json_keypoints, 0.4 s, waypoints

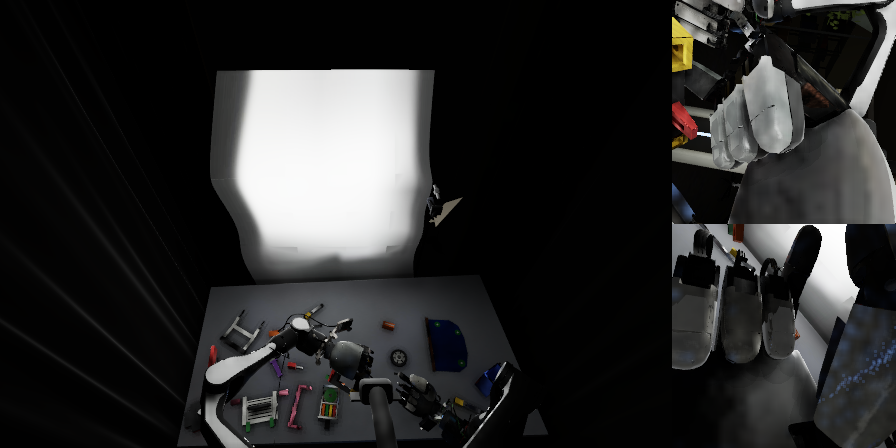R 290 -155 184, 55 29 78, -49 -65 58, 23, tips 31 99 74, 33 50 79, 25 75 10, 40 75 -2, 55 74 -18. L 327 -31 163, -33 -27 -90, -58 -70 42, 16, tips 35 -93 67, 35 -51 70, 16 -73 11, 30 -72 -4, 44 -72 -18. Camera -56 55 1193, 70 -2 -71, -4 -100 -2
{"right": {"points": [223.9, -189.6, 90.5, 300.5, -141.0, 172.0, 279.8, -168.7, 196.8], "thumb": [31.5, 98.7, 73.8], "index": [32.9, 50.3, 79.3], "middle": [24.8, 74.8, 9.9], "ring": [40.1, 74.7, -1.6], "little": [55.1, 74.2, -17.5]}, "left": {"points": [367.2, 2.0, 271.7, 317.1, -43.2, 170.9, 337.7, -18.4, 155.8], "thumb": [35.2, -93.4, 67.4], "index": [34.6, -50.7, 69.7], "middle": [16.2, -72.7, 10.9], "ring": [30.5, -72.4, -3.5], "little": [44.0, -71.9, -17.8]}}

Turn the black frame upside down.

{"right": {"points": [225.5, -277.5, 124.1, 302.2, -225.9, 204.3, 278.6, -256.9, 232.4], "index": [32.9, 50.5, 79.2]}, "left": {"points": [362.8, -50.5, 241.8, 324.9, -53.0, 127.5, 339.3, -39.5, 124.2]}}
